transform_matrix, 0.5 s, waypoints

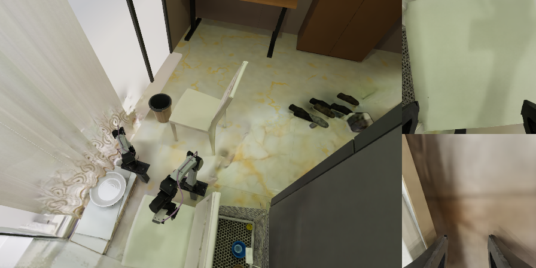R -62 -456 13, 60 -15 -79, -77 18 -62, 35. L 279 195 641, 46 0 -89, -1 -100 -1, 90. Camera 376 445 1812, -49 -17 -85, -32 95 0
right matrix: -0.234 -0.765 0.599 -0.062 -0.972 0.179 -0.151 -0.456 0.008 -0.618 -0.786 0.013; gripper: 0.035
left matrix: 0.887 -0.008 0.461 0.279 -0.011 -1.000 0.003 0.195 0.461 -0.008 -0.887 0.641; gripper: 0.090

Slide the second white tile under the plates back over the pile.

right matrix: -0.180 -0.797 0.576 -0.043 -0.984 0.139 -0.115 -0.443 0.011 -0.587 -0.809 -0.009; gripper: 0.054
left matrix: 0.887 -0.008 0.461 0.279 -0.011 -1.000 0.004 0.195 0.461 -0.008 -0.887 0.641
